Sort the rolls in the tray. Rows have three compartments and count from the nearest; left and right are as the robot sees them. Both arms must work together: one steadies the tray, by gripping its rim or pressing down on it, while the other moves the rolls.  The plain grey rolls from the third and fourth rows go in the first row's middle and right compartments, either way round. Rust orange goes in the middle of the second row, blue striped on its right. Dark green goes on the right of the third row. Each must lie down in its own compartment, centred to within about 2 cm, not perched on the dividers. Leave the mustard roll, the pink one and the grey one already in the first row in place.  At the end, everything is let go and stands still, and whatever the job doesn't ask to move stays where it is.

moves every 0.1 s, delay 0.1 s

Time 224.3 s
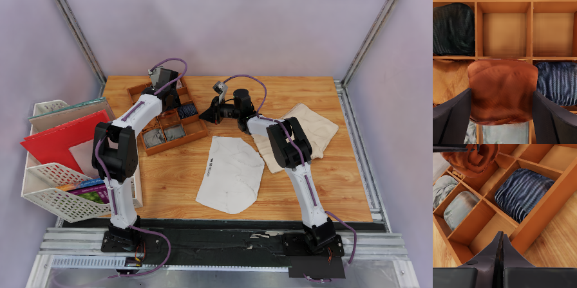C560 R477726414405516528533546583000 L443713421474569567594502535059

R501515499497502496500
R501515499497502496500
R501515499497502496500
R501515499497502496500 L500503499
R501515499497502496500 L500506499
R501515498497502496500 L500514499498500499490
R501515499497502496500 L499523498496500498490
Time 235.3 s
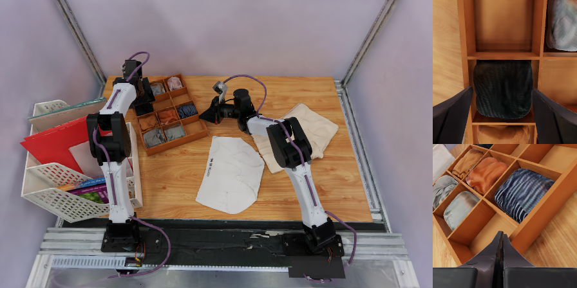C560 R477726414405516528533546583000 L415727434480582554594500534063

R501515499497502496500 L500508496
R501515498497502496500 L500506496
R501515498497502496500 L501505496
R501515499497502496500 L500504496
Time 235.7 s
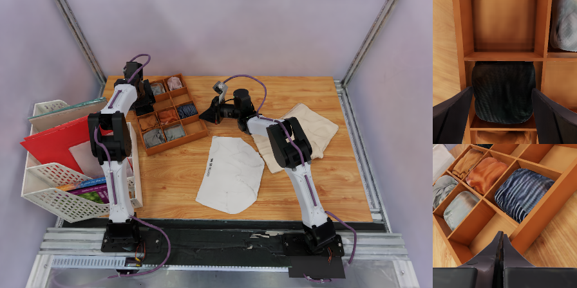C560 R477726414405516528533546583000 L415729434480582553594500534063

R501515499497502496500 L500504496
R501515499497502496500 L500504496
R501515499497502496500 L500503497
R501515498497502496500 L500503497
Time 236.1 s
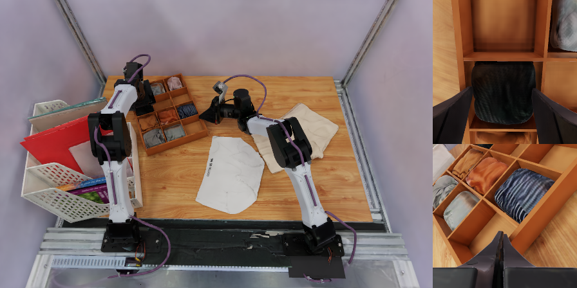C560 R477726414405516528533546583000 L415730434481582553594500534063

R501515499497502496500 L500502497
R501515499497502496500 L500502497
R501515498497502496500 L500502497
R501515499497502496500 L500502497
R501515499497502496500 L500502497
R501515498497502496500 L500502497
R501515499497502496500 L500501498
R501515498497502496500
R501515499497502496500
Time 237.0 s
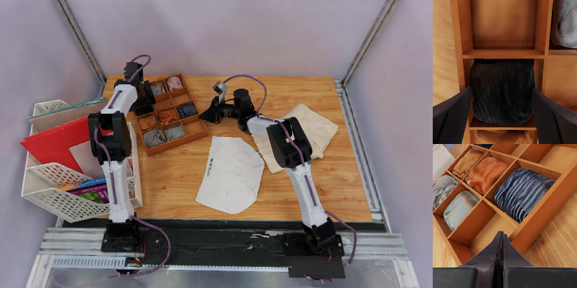C560 R477726414405516528533546583000 L415730433481583552594500534063

R501515499497502496500
R501515499497502496500 L499502500
R501515499497502496500 L499503500499499500500
R501515499497502496500 L499503500
R501515499497502496500 L499503500
R501515499497502496500 L499502500
R501515498497502496500
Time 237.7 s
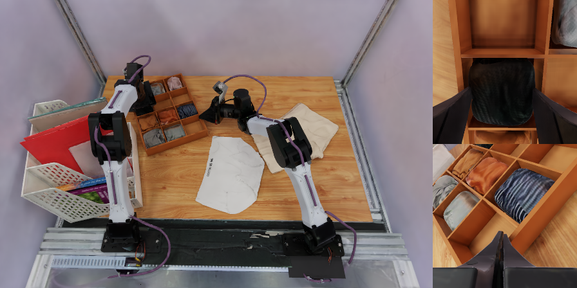C560 R477726414405516528533546583000 L416731433481583552594500534063

R501515499497502496500
R501515499497502496500
R501515498497502496500
R501515498497502496500
R501515498497502496500
R501515499497502496500
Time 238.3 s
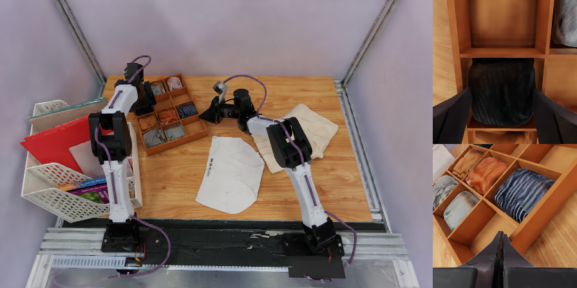C560 R477726414405516528533546583000 L416731433481584551594500534063

R501515499497502496500 L498499501
R501515498497502496500
R501515499497502496500
R501515499497502496500 L499499501501500501486
R501515498497502496500 L499499501501500501486
R501515499497502496500 L499499501501500501488
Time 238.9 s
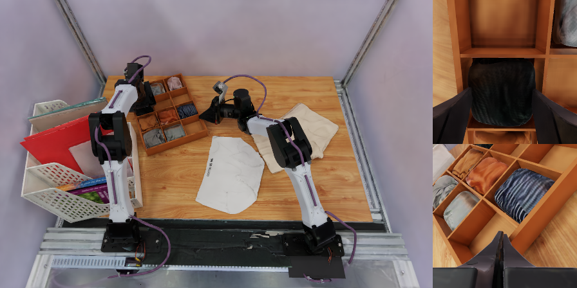C560 R477726414405516528533546583000 L416731433481584551594500535060

R501515499497502496500 L499499501501500500491
R501515499497502496500 L500499501501500500491
R501515499497502496500 L500499501501500500491
R501515499497502496500
R501515499497502496500
R501515498497502496500
R501515498497502496500
R501515499497502496500
R501515499497502496500
R501515499497502496500
R501515498497502496500 L501498501
R501515498497502496500 L501498501
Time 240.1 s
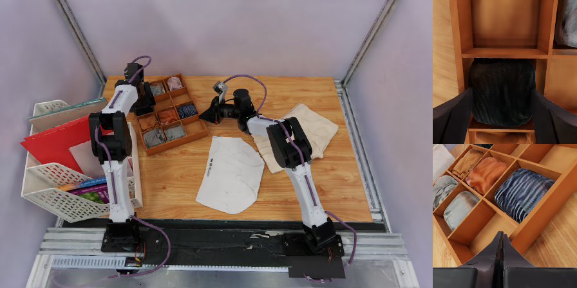C560 R477726414405516528533546583000 L415732433480584551594501535059

R501515498497502496500 L501498501
R501515498497502496500
R501515499497502496500 L500498501
R501515499497502496500
R501515498497502496500 L500494501
R501515499497502496500 L500490501502501500490
R501515499497502496500 L500474502505501500490
R501515499497502496500 L500458502509500500490
R501515499497502496500 L501441503512501500490
R501515498497502496500 L501425505516501500490
R501515498497502496500 L500429506515501500490
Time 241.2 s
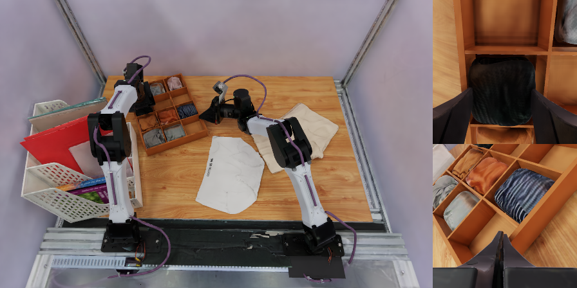C560 R477726414405516528533546583000 L415729432480583552594500535059

R501515498497502496500 L501433507515501500490
R501515499497502496500 L501442506513501500490
R501515498497502496500 L502455506510501500490
R501515498497502496500 L503461506509501500490
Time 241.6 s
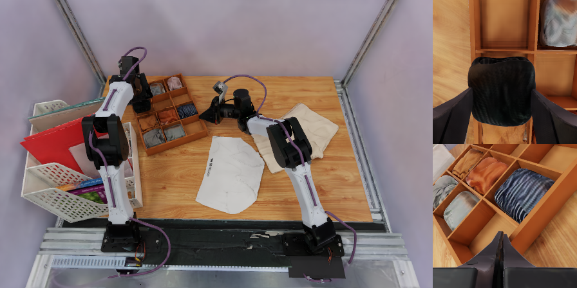C560 R477726414405516528533546583000 L415717433480578559594498535059

R501515499497502496500 L512463509509502500490
R501515499497502496500 L520462513510503501490
R501515499497502496500 L533460518511504502490
R501515499497502496500 L546459523513505502490
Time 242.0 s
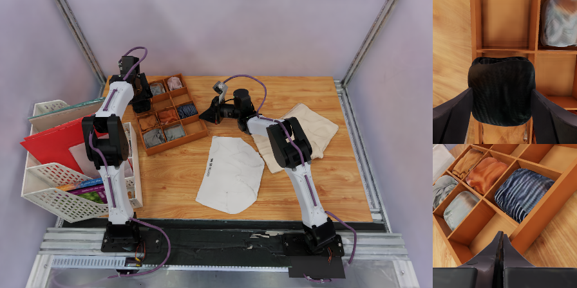C560 R477726414405516528533546583000 L416717433479578559594499535059

R501515498497502496500 L551458527514505502490
R501515499497502496500 L551463528513505501490
R501515499497502496500 L548470529511503501490
R501515499497502496500 L546475527510502501490
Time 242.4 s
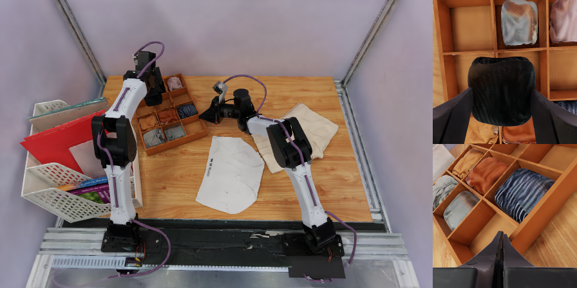C560 R477726414405516528533546583000 L430711437480573566596500529059

R501515498497502496500 L537477521509501501490
R501515499497502496500 L539478518508502501490
R501515498497502496500 L540476519509502501490
R501515499497502496500 L541474523510502500490
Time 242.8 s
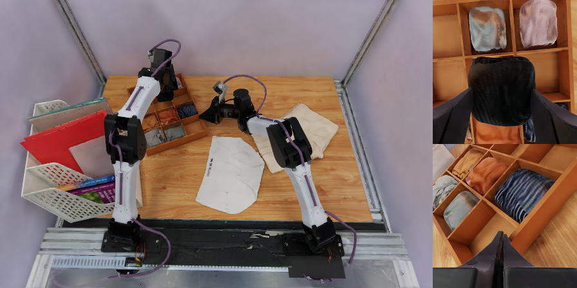C560 R477726414405516528533546583000 L442710442480570569597502526059

R501515499497502496500 L540482519508502500490
R501515498497502496500 L534489515506502499490
R501515499497502496500 L524491510505501499490
R501515499497502496500 L514494507503500498490
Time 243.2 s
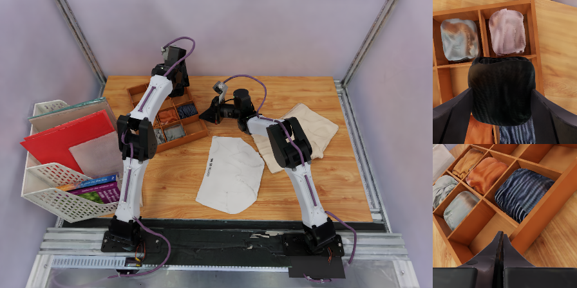C560 R477726414405516528533546583000 L452711447481567572597503523059

R501515498497502496500 L509492506504500498490
R501515499497502496500 L508489508504500497490
R501515499497502496500 L508488508505500497490
R501515499497502496500 L508491508504500496490
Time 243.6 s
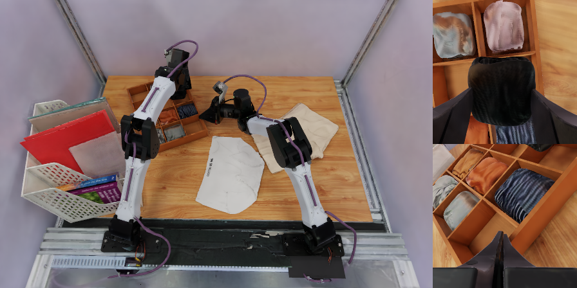C560 R477726414405516528533546583000 L453715447480569570597505522059

R501515499497502496500 L508491507504500496490
R501515498497502496500 L508491507504500496490
R501515499497502496500 L508491507504500496490
R501515499497502496500 L508489507504501496490
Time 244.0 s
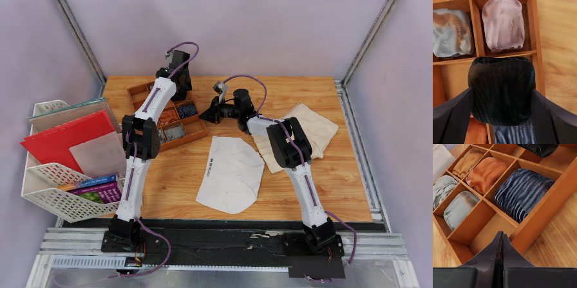C560 R477726414405516528533546583000 L453717447480570569597505523059

R501515499497502496500 L508487507505501496490
R501515499497502496500 L508486507505501496490
R501515498497502496500 L508485507505501496490
R501515498497502496500 L508485507505501496490
R501515498497502496500 L508485507505501496490
R501515499497502496500 L508485507505501496490
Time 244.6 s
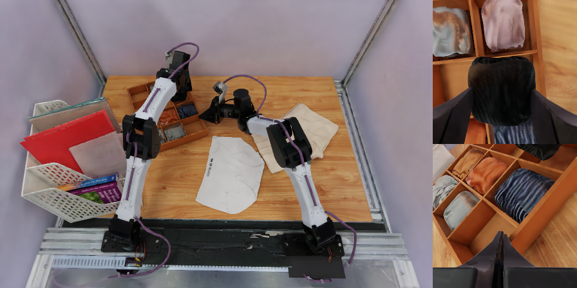C560 R477726414405516528533546583000 L453718447480570568597505523059

R501515499497502496500 L507485507505501497490
R501515499497502496500 L506486506504501497490
R501515499497502496500 L505491504503500498490
R501515498497502496500 L503497502
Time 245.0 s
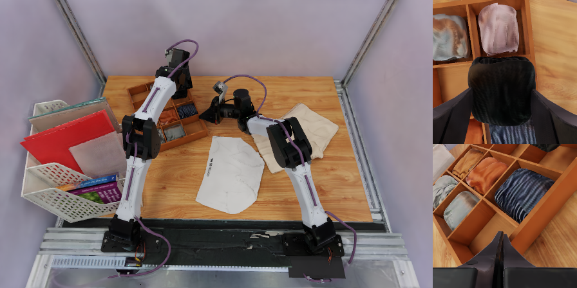C560 R477726414405516528533546583000 L455714448482568571597501523058

R501515499497502496500 L502503500
R501515499497502496500 L501505499
R501515498497502496500 L501504499
R501515499497502496500 L501503498
